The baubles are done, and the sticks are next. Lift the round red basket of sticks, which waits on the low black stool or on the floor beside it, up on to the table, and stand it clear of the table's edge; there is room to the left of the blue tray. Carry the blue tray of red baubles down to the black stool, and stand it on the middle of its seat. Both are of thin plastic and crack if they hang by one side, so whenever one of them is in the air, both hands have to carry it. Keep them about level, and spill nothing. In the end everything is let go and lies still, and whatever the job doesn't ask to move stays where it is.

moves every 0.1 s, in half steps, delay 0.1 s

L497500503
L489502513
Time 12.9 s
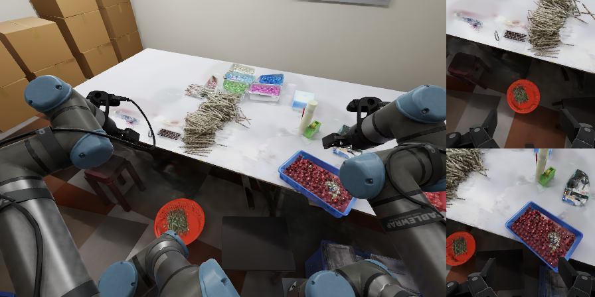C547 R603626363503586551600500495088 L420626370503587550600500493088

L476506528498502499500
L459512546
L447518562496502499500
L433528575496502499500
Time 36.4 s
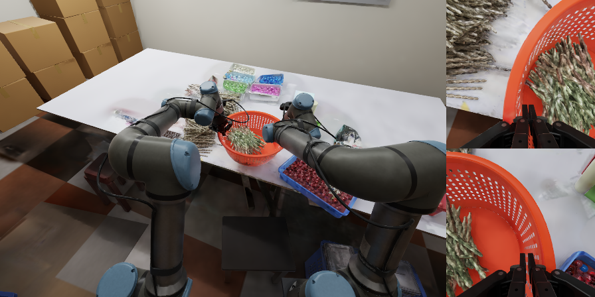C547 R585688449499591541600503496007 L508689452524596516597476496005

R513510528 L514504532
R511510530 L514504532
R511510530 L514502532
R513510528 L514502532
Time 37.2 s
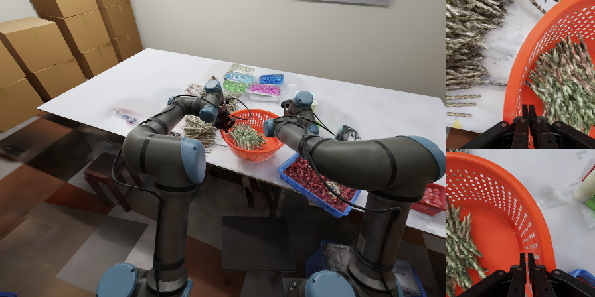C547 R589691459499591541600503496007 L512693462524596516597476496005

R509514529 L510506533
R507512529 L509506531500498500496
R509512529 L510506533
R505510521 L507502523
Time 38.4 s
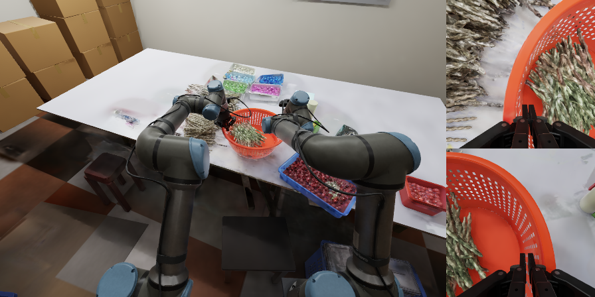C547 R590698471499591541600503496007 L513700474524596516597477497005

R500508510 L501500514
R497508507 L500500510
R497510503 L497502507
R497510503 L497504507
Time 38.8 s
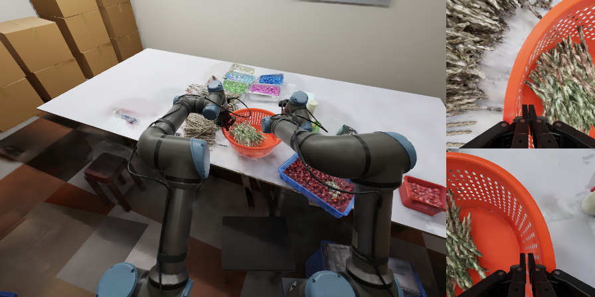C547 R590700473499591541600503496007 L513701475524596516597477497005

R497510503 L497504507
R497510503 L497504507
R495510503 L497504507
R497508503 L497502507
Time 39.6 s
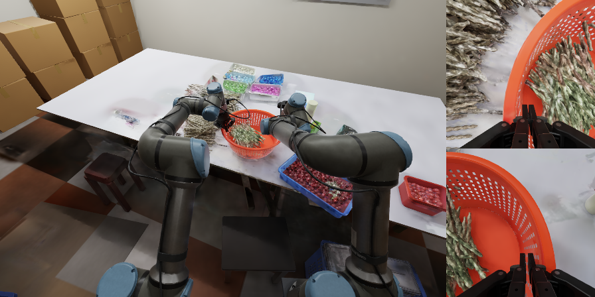C547 R589702474499591541600503496007 L512704476524596516597477497005

R497506503 L499498506
R496506501 L497500507
R497504503 L497498507
R496506501 L497498507
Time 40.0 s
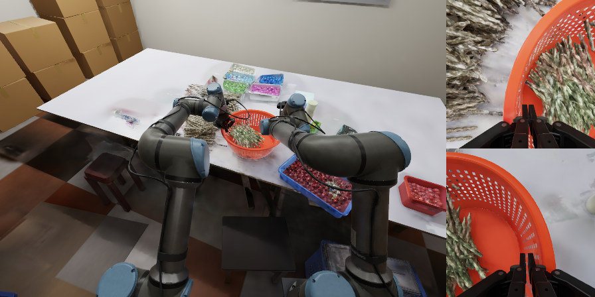C547 R589703474499591541600503496007 L512705477524596516597477497005

R498506500 L499500504
R496506501 L499498506
R499506502 L499500506
R498506500 L499498504
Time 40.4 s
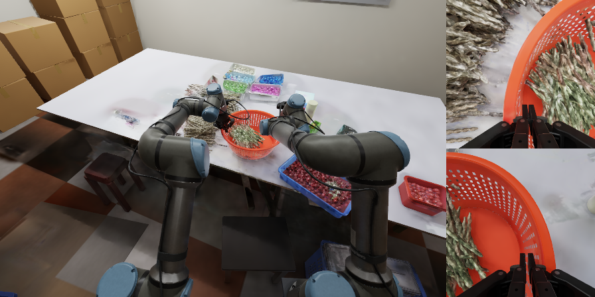C547 R589704474499591541600503496007 L512706477524596516597477497005

L499494504
L499494504
L499494504
L499494504
L499494504
L500494502
L500494502
L500494502
R500502500 L500496502
R500504500 L500498502
R500506500
R500508500 L500502500
R500508500
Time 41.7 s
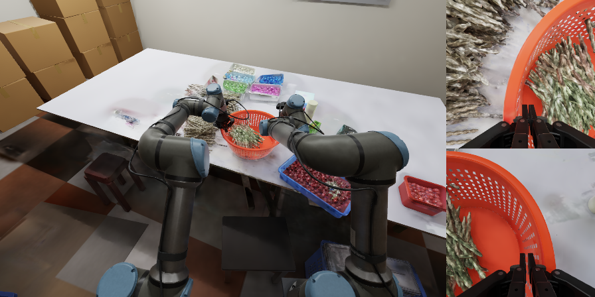C547 R588705475499591541600503496007 L512706478524596516597476497005

R500508500 L500504500
R500508500 L500504498
R500508500 L500506498
R500508500 L500508498
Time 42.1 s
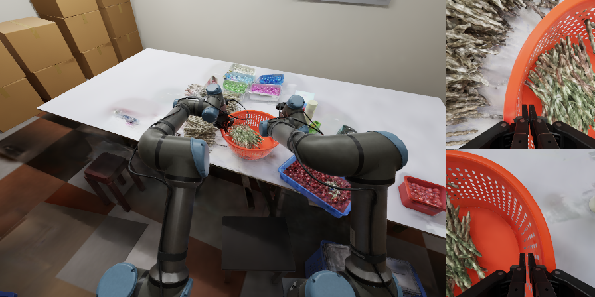C547 R588706475499591541600503496007 L512706478524596517597476497005

R500508500 L500506498
R500508498 L500506498
R500508498 L500508498
R500508500 L500508498
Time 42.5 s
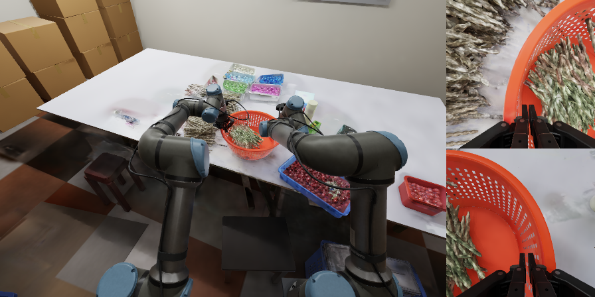C547 R588706474499591541600503496008 L511706478524596517597476497006

R500508500 L500510498
R500508500 L500512498
R500510498 L500514498
R500510498 L500516498
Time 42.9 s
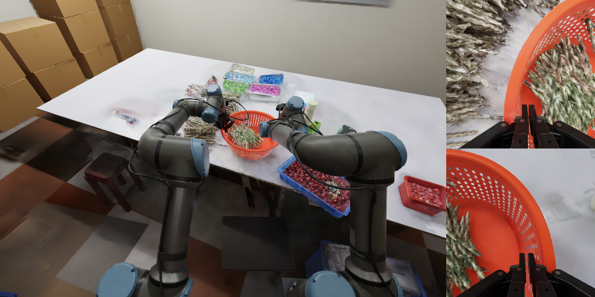C547 R588707475499591541600503496008 L511706478524596517597476496006

R500510498 L499516496
R500500500 L500500500500500500495
hold
R500498500
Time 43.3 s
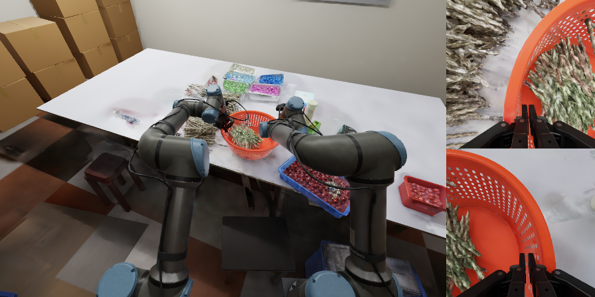C547 R588707475499591541600503496008 L512706478524595518597476496006

hold
hold
hold
hold
R500500500502500500540 L500502500500500500540
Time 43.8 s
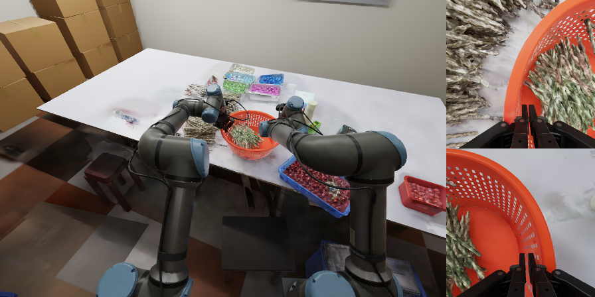C547 R588707475499591541600503496008 L512706478524596517597476496006

R500500498502500500540 L500502500500500500540
R501498498500500500540 L500500500500500500540
R500490500500500502540 L498498499500500500540
R502470491500500502535 L496478493500500500535
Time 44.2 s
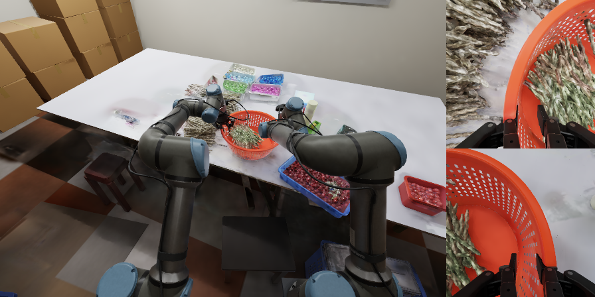C547 R588707474499591541600503496038 L512706478524595518597476496038

R506454482502500500523 L493458487500500500522
R517426459502500500511 L499428469500500500508
R526410443 L506410455
R535398430 L521398442
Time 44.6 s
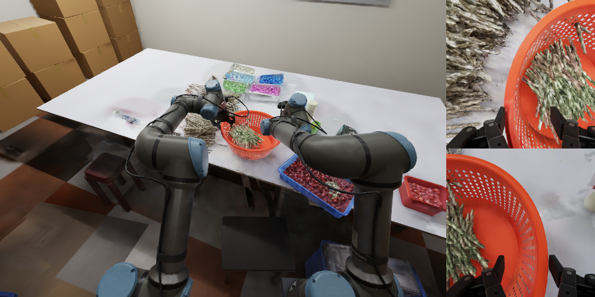C547 R590696468499591541600503496066 L511695474524595518597476496066

R541400429 L529402438
R547406428 L538410432
R550408425 L539414429
R552412424 L545418428
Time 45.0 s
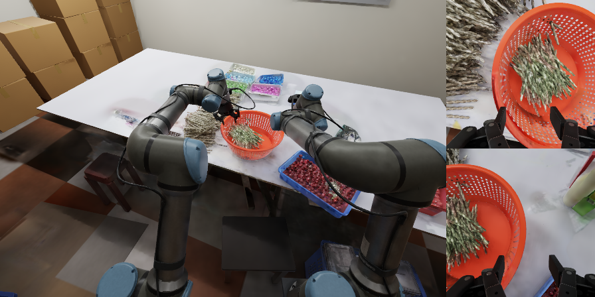C547 R598679455499591541600503496066 L518677462524595518597476496066

R554412422 L547420428
R556416421 L551422427
R558416421 L550424425
R560420422 L552426424
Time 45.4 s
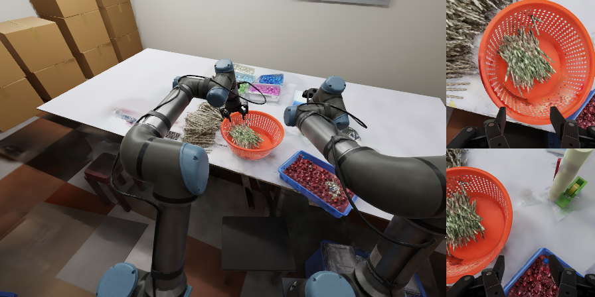C547 R608664440499591541600503496066 L526662449524595518597476496066

R560420422 L554426424
R562422420500500500468 L556428423498500500468
R562422420500500500468 L557426425500500500468
R542450449500500500470 L536454453500500500470
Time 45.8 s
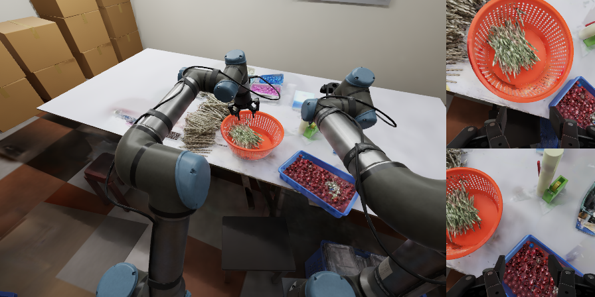C547 R619650426499591541600503496049 L537649435524595517597476496047

R518474479502500500486 L516480480500500500487
R500496502
hold
L500506502
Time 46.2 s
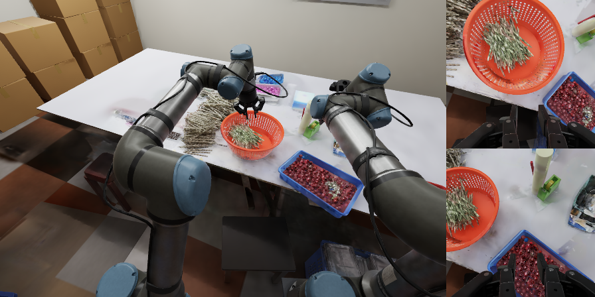C547 R621647423499591541600503496035 L539646433524595518597476496034

L500506502
L500504500
L498502500
hold
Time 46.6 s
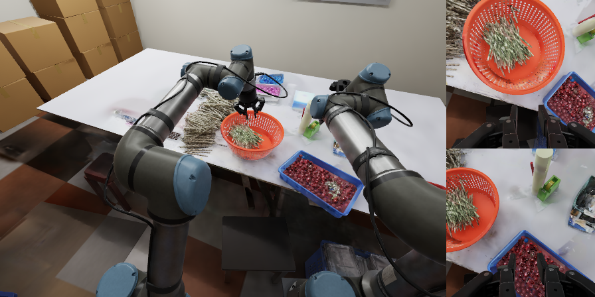C547 R621647423499591541600503496035 L539646433524595517597476496034

hold
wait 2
R537540481494512501500
R625636426479544507500
R721748338462580513500
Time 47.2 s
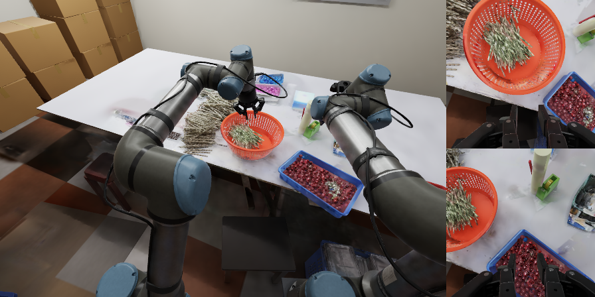C547 R628655419501593538599504488035 L538646433524595517597476496034

R672696366469564509500
R663706317467570510500
R635696292469570509500
R614672311474560510500
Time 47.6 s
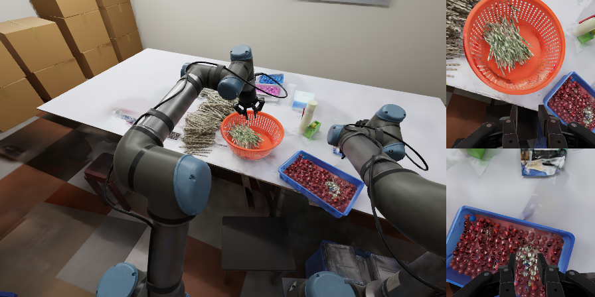C547 R662696385507599514581502442035 L538646433524595517597476496034

R554592387485534506500
R517530459495512503500
R513526466494510501500
hold
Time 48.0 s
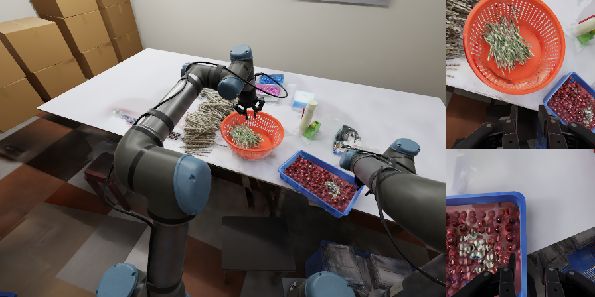C547 R668707371506600506572500430035 L538646433524595517597476496034

hold
hold
hold
L517514502500506502500
L558554509504520507500
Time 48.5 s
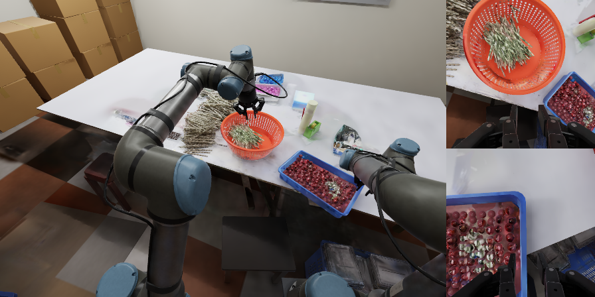C547 R668707371506600506572500430035 L539646433524595517597476496034

L615610517506542515500
L665666511506560519500
L696704496507572523500
L703724472509574522500
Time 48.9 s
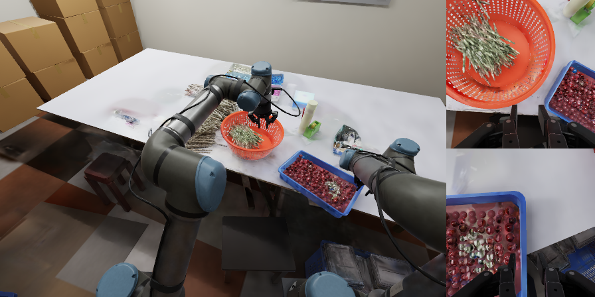C547 R668707371506600506572500430035 L565672434519597514592487463034

L687716455509570521500
L650684449506556517500
L596624461505538511500
L543560480501516506500
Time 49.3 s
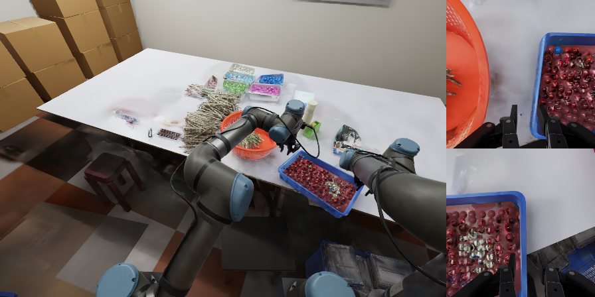C547 R668707371506600506572500430035 L593706426513598512573499432034

L509518494
L500506500
L500504500
L500504500
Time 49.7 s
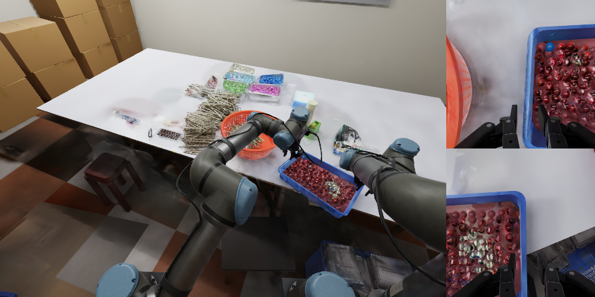C547 R668707371506600506572500430035 L595707426513598512572499430034

L500504500
L500504500
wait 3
R500506502 L502508501
R499514502 L504516501
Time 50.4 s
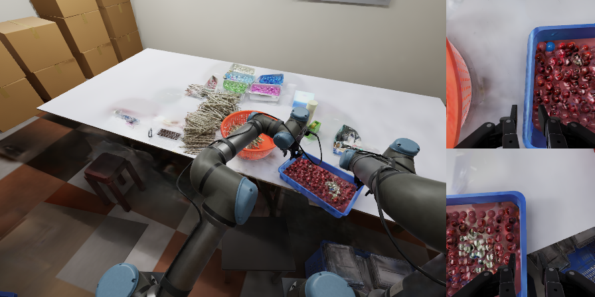C547 R668708371506600506572500430035 L595708426512599512572499430034

R499516502 L504516501
R499518502 L506516501502502500500
R499518502 L506518501
R499516502 L504518501
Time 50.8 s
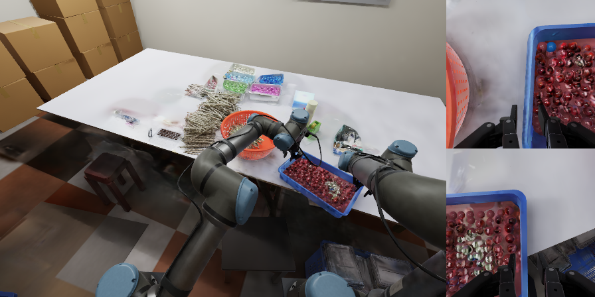C547 R668711371506600506572500430035 L596711426513598513571500430034

R499516502 L502518501
R499518502 L504518501
R499516502 L502518500
R500514502 L502516500
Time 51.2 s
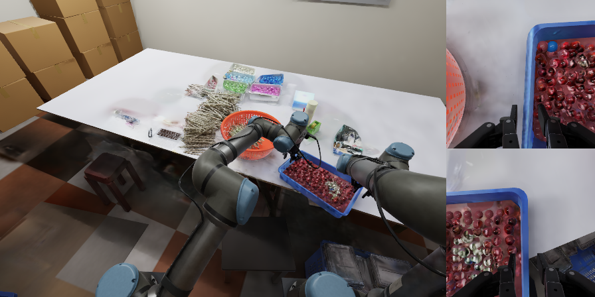C547 R668714371506600506572500430035 L596714426513598513571500430034

R500514502 L502516501
R500516502 L503518503
R500516502 L503514503
R500512502 L502512501
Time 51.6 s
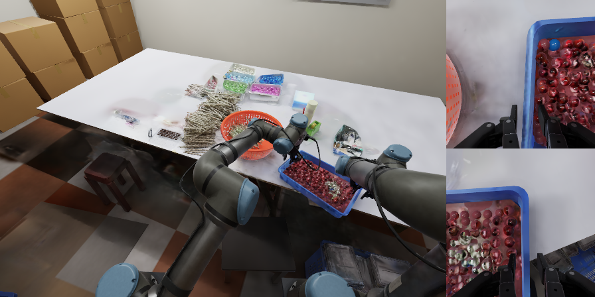C547 R668717372506600506572500430035 L597717427513598512571500430034

R500512500 L502512501
R502510500 L502510501
R502510501 L500510500
R502508501 L502508500
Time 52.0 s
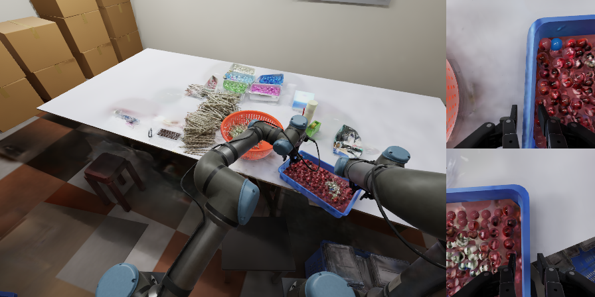C547 R668719372506600506572500430035 L597719427513598512571500430034

R500508502 L500508500
R500508500 L502508501
R500506500 L500508502
R500506500 L500508502
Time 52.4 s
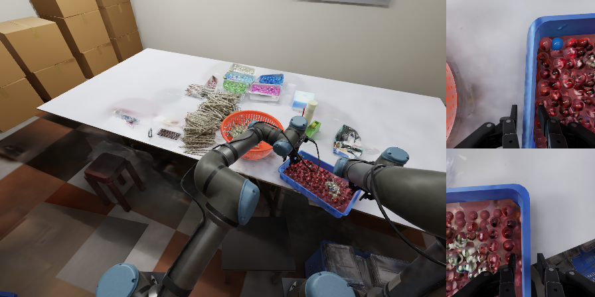C547 R668720372506600506572500430035 L597721427513598512571500430034

R500504502
R502504501 L500506500
R502504501 L500506500
R502504501 L500508500
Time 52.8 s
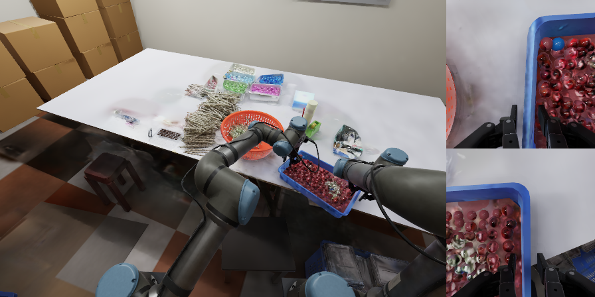C547 R668721372506600506572500430035 L597721427513598513571500430034

R500504502 L500506500
R500504500 L500508500
R500506500 L500508500
R500506500 L500508500
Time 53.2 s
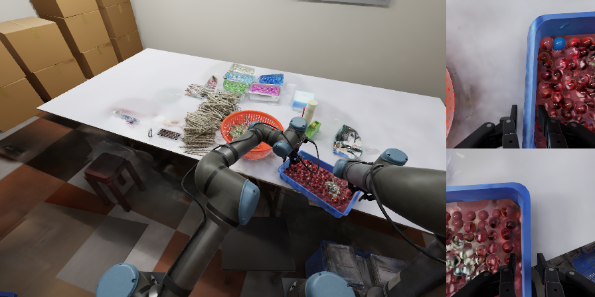C547 R668722372506600506572500430035 L597722427513598513571500430034

R502506501 L500506500
R502504501 L500506500
R500502502500500500466 L500504500500502500466
R500498502502500500466 L500502500500502500466
